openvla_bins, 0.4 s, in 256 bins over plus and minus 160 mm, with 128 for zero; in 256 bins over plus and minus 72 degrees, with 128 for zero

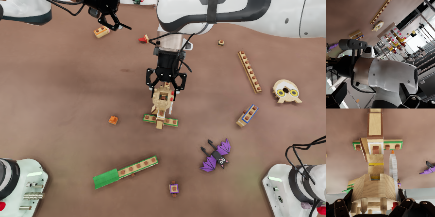R 2 -42 668, -12 91 39, 99 15 -4, 77. L -88 -307 578, 92 36 13, 38 -87 -31, 90. Camera 790, 3 -37 -93

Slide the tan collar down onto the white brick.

128 134 146 128 128 129 105 128 128 128 128 128 128 255
